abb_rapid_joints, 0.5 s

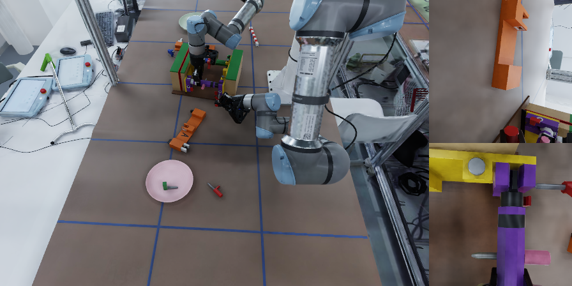R joints 32 -30 68 -83 116 -103, 501 62 87, -3 12 -99, 18 98 11, 31. L joints -8 -101 -92 -163 -46 -141, 399 189 65, 77 -40 -49, 50 -8 86, 16. Camera 377 1112 1026, 3 -58 -82, -100 -4 0
T_ROB_R: MoveAbsJ [32.5,-30.0,68.1,-82.5,116.1,-102.8], vmax, fine, tool0;
T_ROB_R: g_MoveTo 31.1;
T_ROB_L: MoveAbsJ [-8.2,-101.3,-91.6,-163.3,-45.9,-140.8], vmax, fine, tool0;
T_ROB_L: g_MoveTo 15.7;

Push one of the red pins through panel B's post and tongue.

T_ROB_R: MoveAbsJ [32.3,-31.6,68.3,-78.4,116.3,-101.7], vmax, fine, tool0;
T_ROB_R: g_MoveTo 0.0;
T_ROB_L: g_MoveTo 0.0;
